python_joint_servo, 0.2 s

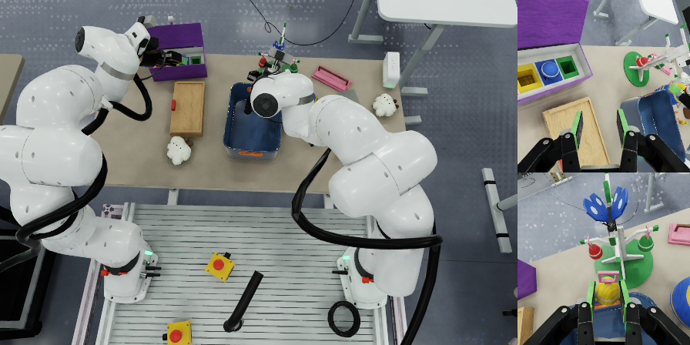R joints 76 18 -46 -118 -68 162 119, 610 -50 149, 80 -5 -60, -23 -95 -23, 36. L joints -5 2 1 -124 -61 141 50, 630 265 184, 42 -57 -70, -25 -82 52, 51. Camera -184 -23 1149, 39 0 -92, 3 -100 2
right.servo_j([1.326, 0.309, -0.797, -2.053, -1.191, 2.826, 2.072])
right.gripper.move(0.036)
left.servo_j([-0.087, 0.028, 0.014, -2.160, -1.069, 2.463, 0.866])
left.gripper.move(0.051)

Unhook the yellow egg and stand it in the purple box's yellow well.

right.servo_j([1.250, 0.213, -0.691, -2.083, -0.892, 2.887, 1.923])
right.gripper.move(0.035)
left.servo_j([-0.066, -0.080, 0.030, -2.312, -1.396, 2.366, 1.078])
